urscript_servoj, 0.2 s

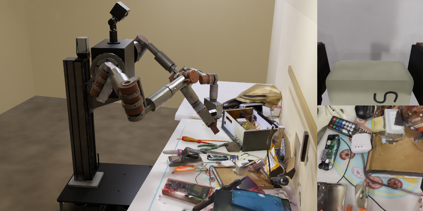R joints -29 14 42 -120 72 77 38, 619 -429 232, 55 16 -82, 29 -96 0, 72. L joints -144 -100 148 -56 -40 94 -92, 642 67 43, 0 0 -100, 47 -88 0, 51. Torso joints 465. Base. Camera 532 -1906 869, -10 93 -34, 99 11 0
servoj([-0.4975, 0.2459, 0.7406, -2.0997, 1.2482, 1.3433, 0.6558]) # right
rq_move(0) # right
servoj([-2.5061, -1.7433, 2.5751, -0.9766, -0.6918, 1.6440, -1.6102]) # left
rq_move(74) # left
set_torso([0.465])
set_base([0.000, 0.000, 0.0000])

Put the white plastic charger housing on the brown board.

servoj([-2.4997, -1.7318, 2.5579, -1.0619, -0.6869, 1.7103, -1.7717]) # left
rq_move(218) # left
set_base([0.000, 0.000, 0.0001])
